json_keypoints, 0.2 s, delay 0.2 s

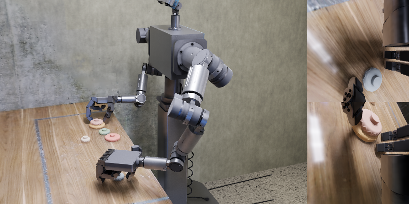R 328 -320 32, 20 40 -90, -65 73 18, 65, tips -105 -36 152, -142 -110 150, -112 -123 152, -51 -80 42, -35 -101 41. L 366 359 25, -1 -9 -100, 99 10 -2, 85, tips -107 39 152, -146 130 147, -123 149 148, -47 84 40, -29 104 40. Base. Head 0 60. Camera 653 1704 878, -29 -89 -34, -95 31 0
{"right": {"points": [304.6, -367.2, 139.2, 355.6, -350.6, 23.8, 300.4, -288.5, 39.3], "thumb": [-105.3, -35.9, 152.4], "index": [-142.2, -110.5, 150.0], "middle": [-111.6, -122.7, 151.6], "ring": [-51.4, -80.0, 41.7], "little": [-35.1, -101.3, 40.8]}, "left": {"points": [367.2, 369.6, 144.8, 418.4, 364.4, 24.4, 314.3, 353.6, 26.1], "thumb": [-106.5, 39.2, 151.8], "index": [-146.1, 130.1, 147.2], "middle": [-122.8, 149.4, 148.1], "ring": [-46.8, 83.6, 39.7], "little": [-28.9, 103.8, 39.6]}, "base": [0.0, 0.0, 0.000], "head": [0.000, 1.045]}

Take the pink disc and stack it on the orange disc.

{"right": {"points": [304.6, -367.2, 139.2, 354.4, -349.2, 24.2, 301.7, -290.0, 39.0], "thumb": [-105.2, -35.2, 152.8], "index": [-142.0, -110.4, 150.3], "middle": [-111.7, -122.7, 151.6], "ring": [-51.7, -80.2, 41.0], "little": [-35.2, -101.4, 40.3]}, "left": {"points": [367.1, 368.7, 143.0, 416.7, 363.5, 22.6, 316.0, 352.9, 24.2], "thumb": [-106.5, 39.1, 151.8], "middle": [-122.7, 149.3, 148.2], "ring": [-47.0, 83.8, 39.3], "little": [-29.0, 103.8, 39.3]}, "head": [0.000, 1.044]}
